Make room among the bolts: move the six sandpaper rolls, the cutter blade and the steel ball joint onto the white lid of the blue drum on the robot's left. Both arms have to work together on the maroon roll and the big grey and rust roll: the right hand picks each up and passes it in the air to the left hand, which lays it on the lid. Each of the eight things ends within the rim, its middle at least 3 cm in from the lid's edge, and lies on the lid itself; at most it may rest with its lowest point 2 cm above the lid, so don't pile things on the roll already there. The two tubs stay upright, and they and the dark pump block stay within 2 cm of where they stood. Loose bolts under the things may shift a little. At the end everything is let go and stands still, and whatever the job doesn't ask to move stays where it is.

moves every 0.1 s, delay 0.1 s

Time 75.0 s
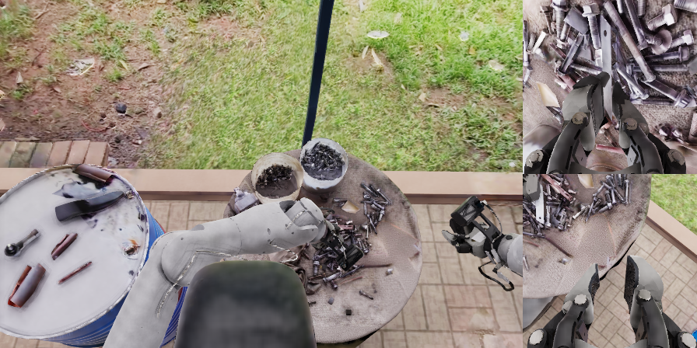C563 R615740327457571555578499562027e610657232 L552779334546589507430541441003e458689298

L500472502
L500480501
L500491501
L500496501
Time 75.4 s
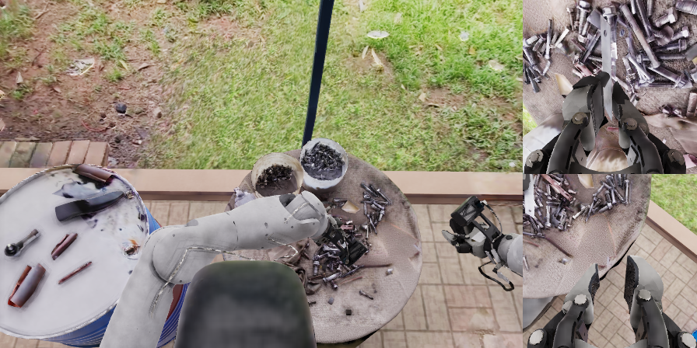C563 R615740327457571555578499562027e610657232 L552770334546589507430541442003e456683299

hold
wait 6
L491497499500498500498
L482495499500495500498
L464490497500491500498
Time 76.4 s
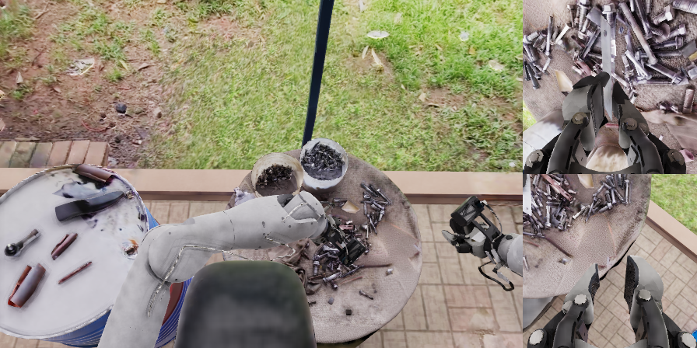C563 R615740327457571555578499562027e610657232 L549769334546589508432541440002e452681299

L450486494500487500498
L440483493499485500498
L438482492499485500498
L437484493500484500498
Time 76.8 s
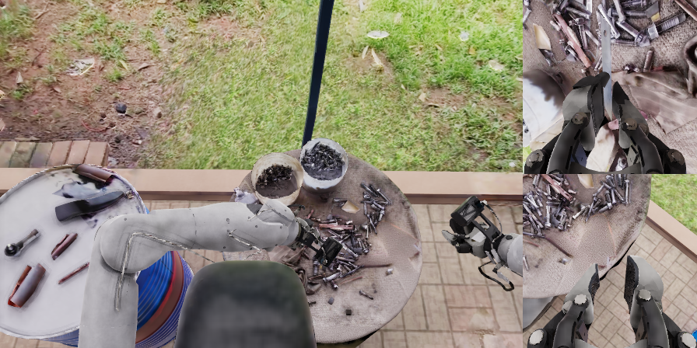C563 R615740327457571555578499562027e610657232 L529763332544588517445541427002e433671300

L436486492500484500498
L434489491500484500498
L434491493500483500498
L434494492499483501498
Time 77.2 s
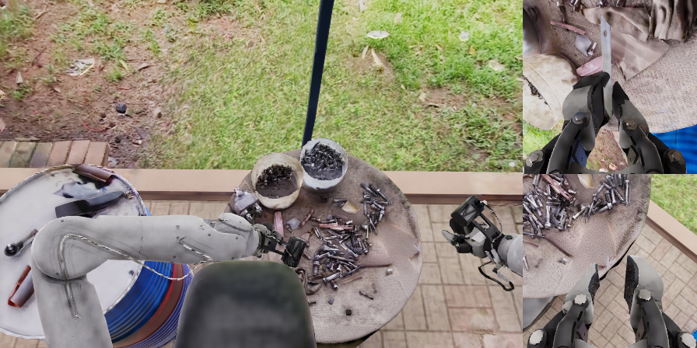C563 R615740327457571555578499562027e610657232 L503758329539588528465542416002e411663295

L434496492500483501498e444501476
L434499493500483500498e443507473
L435502492499483499498
L435504493500483500498
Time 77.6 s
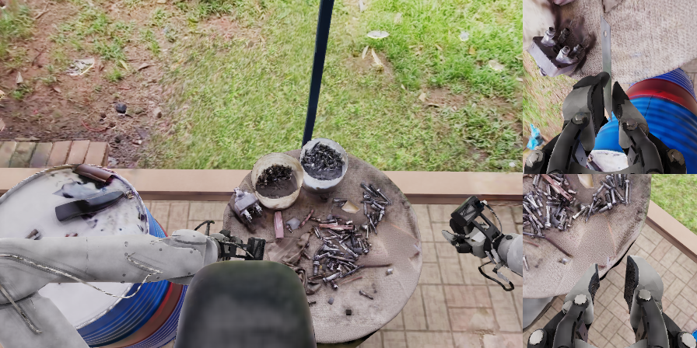C563 R615740327457571555578499562027e610657232 L476757325530588536486541410002e389663283

L435506492500483500498
L435506492500483499498
L436506493500482499498
L436506492499482499498
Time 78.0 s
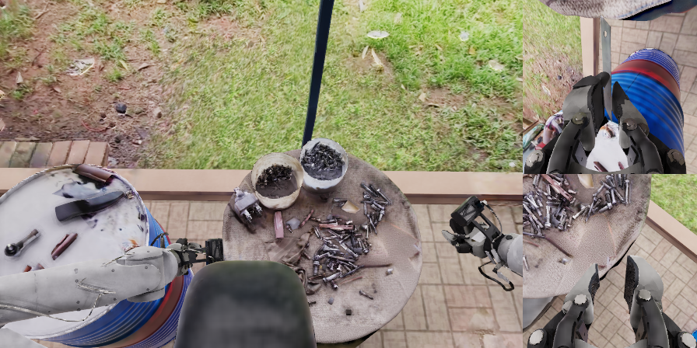C563 R615740327457571555578499562027e610657232 L449759322520588543509542410002e370671264

L436506492499482499498
L437505493500482499498
L438505493500482498498
L439505494501481497498
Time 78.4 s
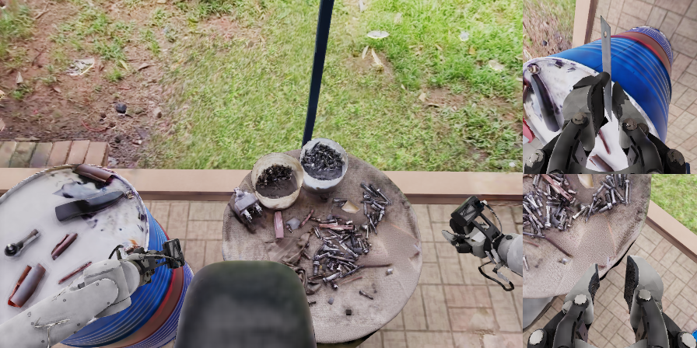C563 R615740327457571555578499562027e610657232 L421761317508589545529541414002e359695236

L436505495501480498498e517548439
L435511493500481499498e517527451
L434515493500482500498
L448530493499486499498
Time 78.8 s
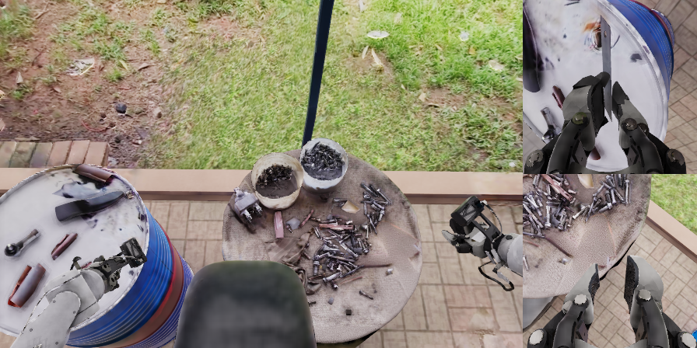C563 R615740327457571555578499562027e610657232 L396764314498588547551542425002e365716212

L462541495499489499498
L481541495499495500498
L494535496
L501524497
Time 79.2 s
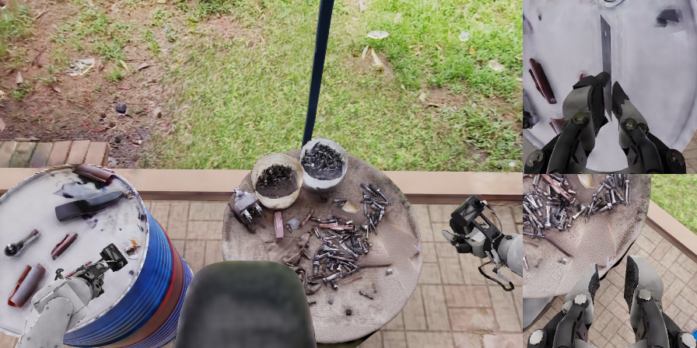C563 R615740327457571555578499562027e610657232 L383777313492588547559542432002e369720205

L500517498
L500508500
L499503500
hold
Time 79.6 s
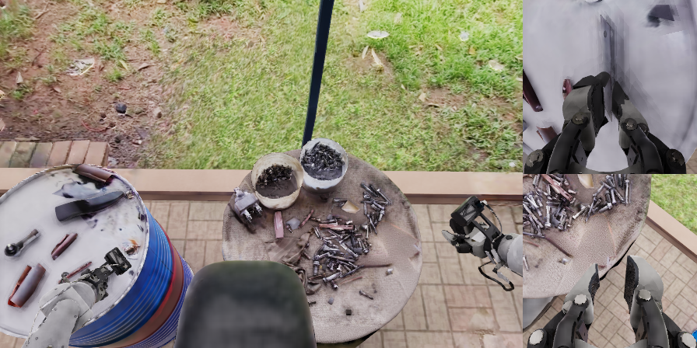C563 R615740327457571555578499562027e610657232 L383783312492588547560542431002e369720205

hold
L499500501500500500517
L499499500500500500517
L500491500500500500513
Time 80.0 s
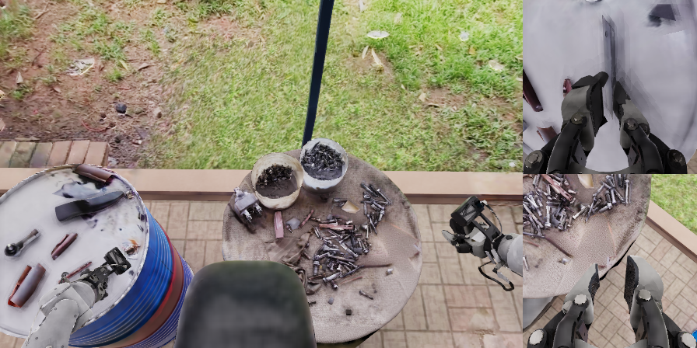C563 R615740327457571555578499562027e610657232 L383783312492588547560542432015e369720205

L501484500
L507469501
L512457502500502500500
L534460508501507500500
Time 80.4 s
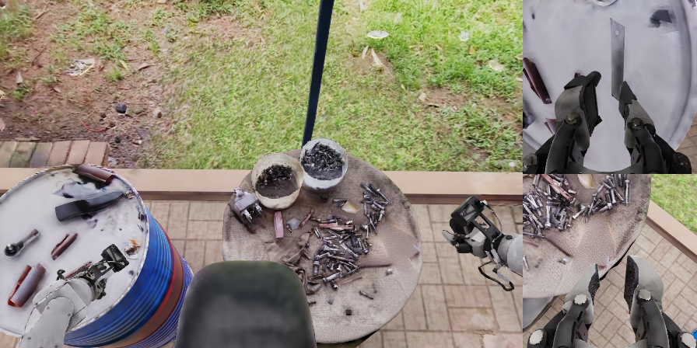C563 R615740327457571555578499562027e610657232 L384774312493589546560540431018e368719206

L553469511501509500500
L565482510500511499500
L567490511500512500500
L567494510499513500500
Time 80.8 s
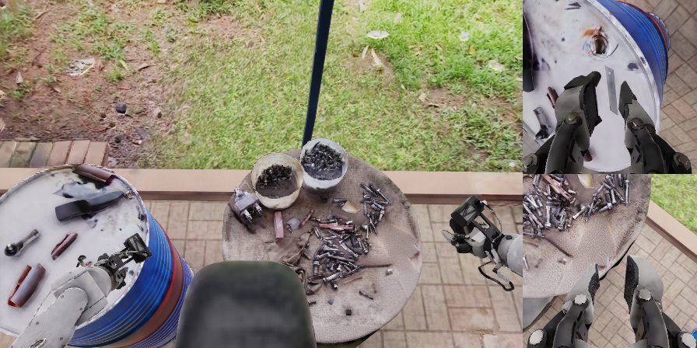C563 R615740327457571555578499562027e610657232 L409763318501588547552540425018e362704226

L566493509499513501500
L562494509500512502500
L565495509500513503500e550421585
L568497508499514502500
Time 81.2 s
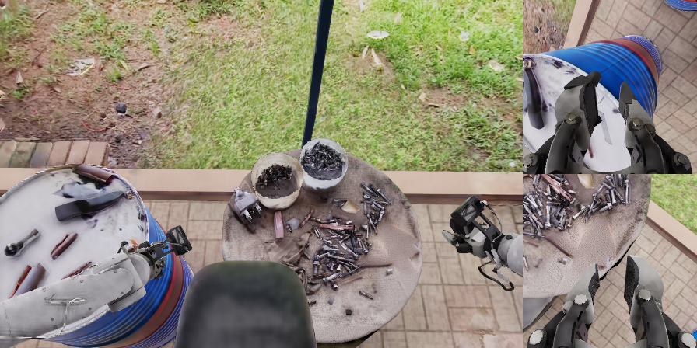C563 R615740327457571555578499562027e610657232 L433760323508588547543539418018e365673255

L568496509499512500500
L568495510499512500500
L569495510500512499500
L569496510500511499500
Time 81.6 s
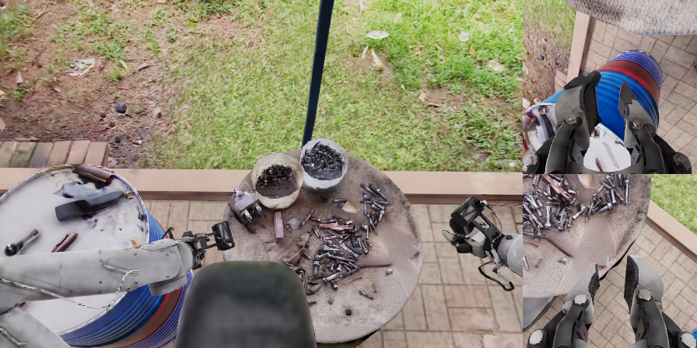C563 R615740327457571555578499562027e610657232 L460758328516589543528538412018e385662279

L568497510500511499500
L569499510500511499500e548509529
L568501510499510499500e548513526
L569504509499511499500
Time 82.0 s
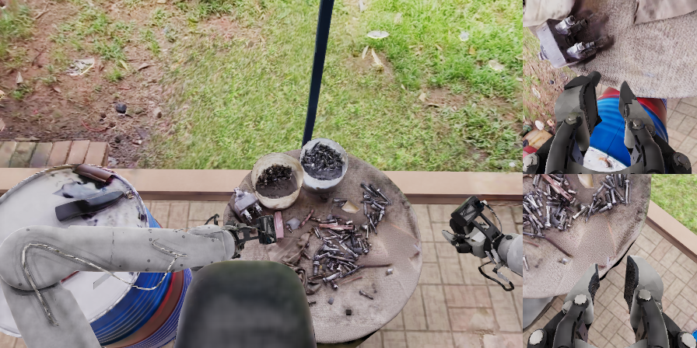C563 R615740327457571555578499562027e610657232 L487756333523588540515538409018e404663292

L568505510500511499500
L568509510499510498500
L567512510499510498500
L566516510500509499500
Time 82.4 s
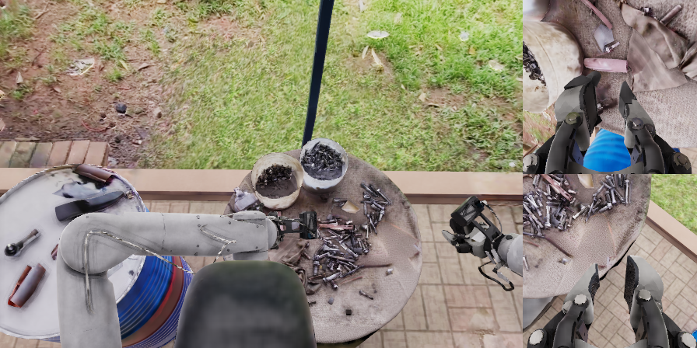C563 R615740327457571555578499562027e610657232 L515759338531588535501537407018e425669300

L566518509500509499500
L558522507499507499500
L550525507500504499500
L533522504
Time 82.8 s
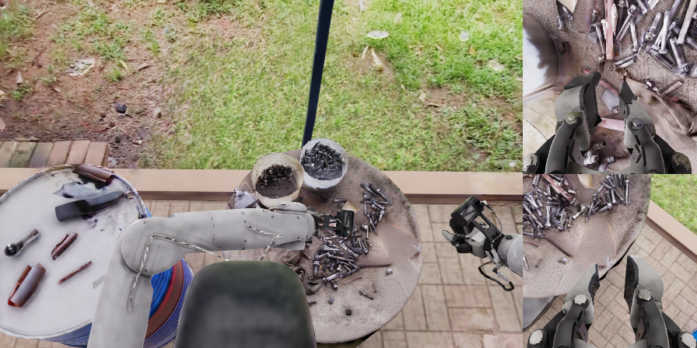C563 R615740327457571555578499562027e610657232 L540766343536588531491537407018e445679301

L520517500
L508509501
L503504500
hold
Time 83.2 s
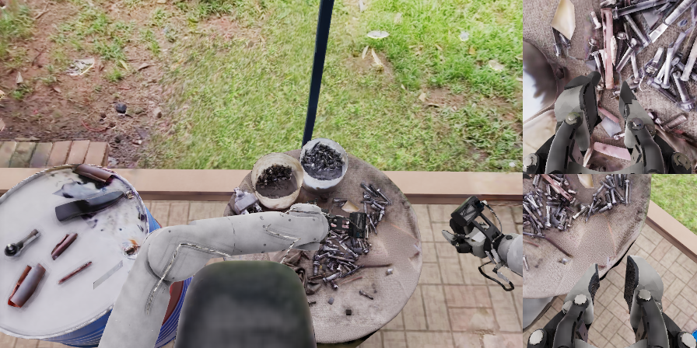C563 R615740327457571555578499562027e610657232 L547771344536588531491537407018e454685300

hold
L500502499
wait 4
L500509503
L500518507500498500500
L500526510
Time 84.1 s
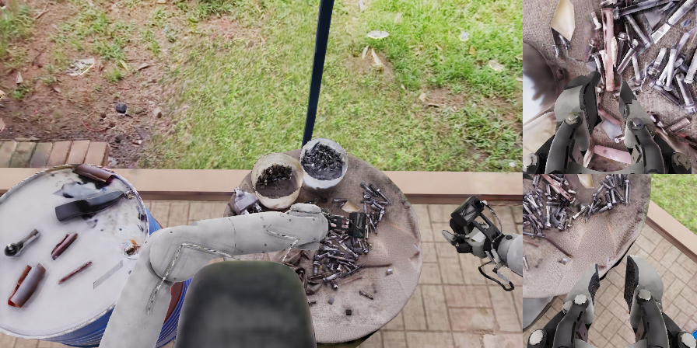C563 R615740327457571555578499562027e610657232 L547773345536588531491537408018e455687299

L501530512500498500500
L500524509
L500516505
L500506503499500500482e507499496
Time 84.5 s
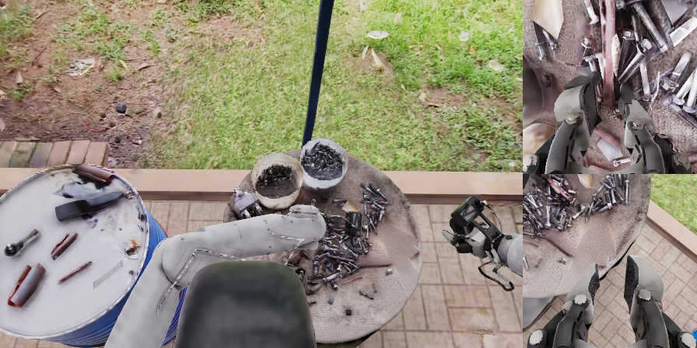C563 R615740327457571555578499562027e610657232 L547783349536587532493537407018e458694298

L499504500499500501482e506496497
L497502501501500501491
L497502501500499501491
L497497500500499501491
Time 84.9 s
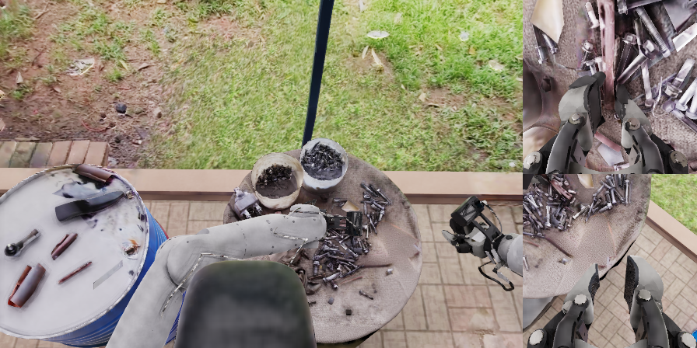C563 R615740327457571555578499562027e610657232 L548784349536588532493537407009e460693298

L497491500
L499478501
L500468503
L500472502
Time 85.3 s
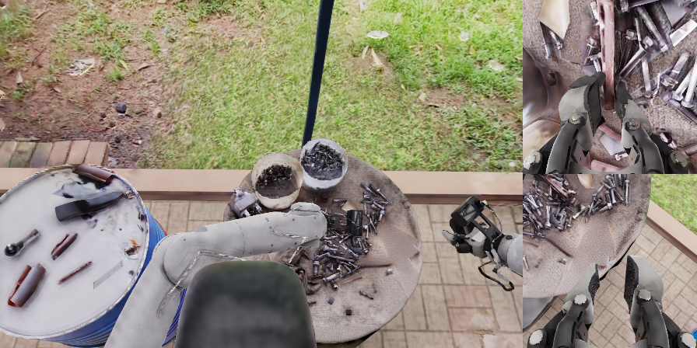C563 R615740327457571555578499562027e610657232 L547778349535588532493536407009e459690298

L500480501
L499491500
L499496501
hold
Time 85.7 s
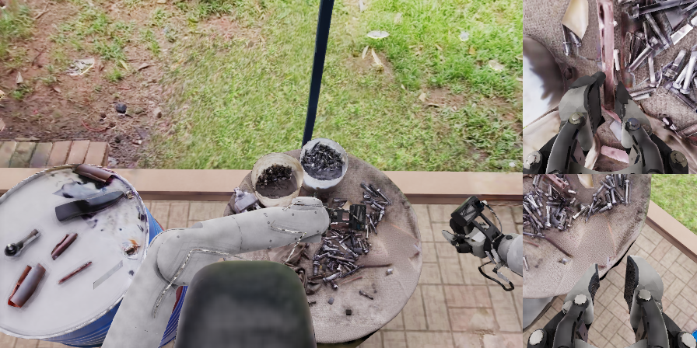C563 R615740327457571555578499562027e610657232 L547772349535588532493537407009e457685298

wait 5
L491497499500499500506
L483494497500497500500
L466488494500495500500
L453483490500493500500
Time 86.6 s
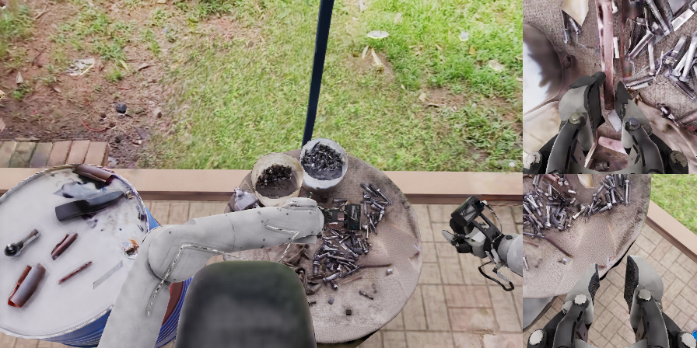C563 R615740327457571555578499562027e610657232 L540770347534588533497536407009e449680300

L442480489502491500500
L440479487503491500500
L438481486504491500500
L436483489505490499500
